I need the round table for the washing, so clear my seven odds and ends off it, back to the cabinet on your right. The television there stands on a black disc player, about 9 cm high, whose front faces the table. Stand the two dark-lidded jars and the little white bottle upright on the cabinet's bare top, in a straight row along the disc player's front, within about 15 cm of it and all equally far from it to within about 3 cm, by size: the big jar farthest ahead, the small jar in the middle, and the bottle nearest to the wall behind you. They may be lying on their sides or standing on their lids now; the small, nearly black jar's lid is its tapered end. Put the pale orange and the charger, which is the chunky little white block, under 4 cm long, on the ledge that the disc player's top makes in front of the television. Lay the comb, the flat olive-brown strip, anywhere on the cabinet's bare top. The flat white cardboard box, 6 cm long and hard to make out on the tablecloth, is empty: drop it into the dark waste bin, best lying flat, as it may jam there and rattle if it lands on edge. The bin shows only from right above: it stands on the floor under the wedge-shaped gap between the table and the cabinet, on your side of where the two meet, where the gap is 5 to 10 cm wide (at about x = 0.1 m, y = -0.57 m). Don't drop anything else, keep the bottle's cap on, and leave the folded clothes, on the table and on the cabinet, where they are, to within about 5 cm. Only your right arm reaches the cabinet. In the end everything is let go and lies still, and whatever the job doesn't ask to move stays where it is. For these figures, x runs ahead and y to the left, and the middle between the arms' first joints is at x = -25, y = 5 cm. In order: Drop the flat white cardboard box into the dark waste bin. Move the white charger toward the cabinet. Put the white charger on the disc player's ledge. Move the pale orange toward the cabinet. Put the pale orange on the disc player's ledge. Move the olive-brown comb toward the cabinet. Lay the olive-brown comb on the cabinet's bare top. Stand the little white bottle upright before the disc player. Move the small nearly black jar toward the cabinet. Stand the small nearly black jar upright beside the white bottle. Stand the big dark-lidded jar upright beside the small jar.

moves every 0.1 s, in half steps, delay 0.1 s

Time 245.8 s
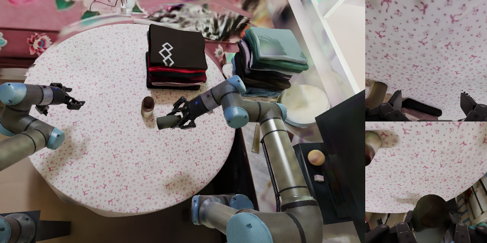C563 R531710348433571478530499405053 L427745386544576548427499569087

hold
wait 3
R507504504
R525518517501504494490
R553540535501508485490
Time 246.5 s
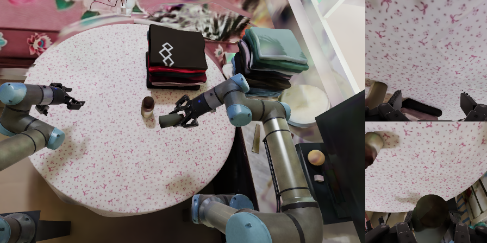C563 R532709349433572479530500405053 L427745386544576548427499569087

R588564551501512477490
R621582562501516469490
R652596569501520463490
R681606570500524457490
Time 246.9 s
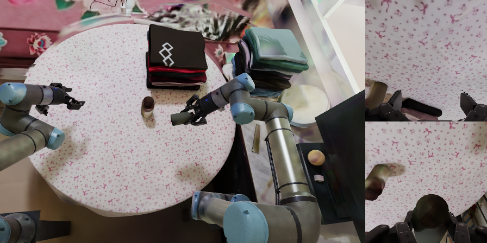C563 R549720358444581484522497403053 L427745386544576548427499569087

R711612567499528451490
R737612555496532448490
R760606537493534444490
R775598515491538443490
